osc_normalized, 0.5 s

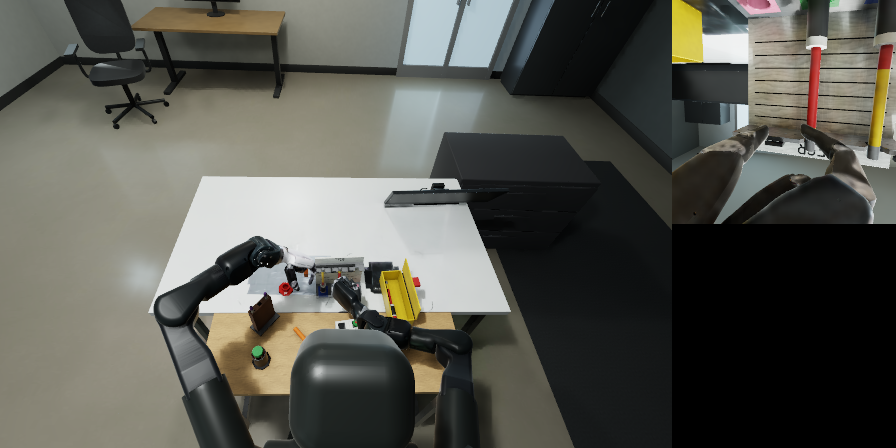R 564 -8 145, 96 -16 -23, 16 99 -3, 29, tips 5 97 177, 6 145 193, -8 97 125, -27 96 127, -46 98 126. L 453 127 290, -53 -24 -81, 66 -72 -21, 36, tips 37 93 158, 40 153 167, 38 104 106, 57 107 99, 74 111 95. Camera -47 37 1144, 66 0 -75, 3 -100 3

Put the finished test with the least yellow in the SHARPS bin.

[0.006, 0.103, -0.051, 0.013, -0.102, 0.038, 0.26, 0.000, 0.000, 0.000, 0.000, 0.000, 0.000, 0.000, 0.000, 0.000, 0.000, 0.000, 0.000, 0.000, 0.000, 0.000, 0.000, 0.000, 0.000, 0.000, 0.000, 0.000, 0.27, 0.000, 0.000, 0.000, 0.000, 0.000, 0.000, 0.000, 0.000, 0.000, 0.000, 0.000, 0.000, 0.000, 0.000, 0.000]
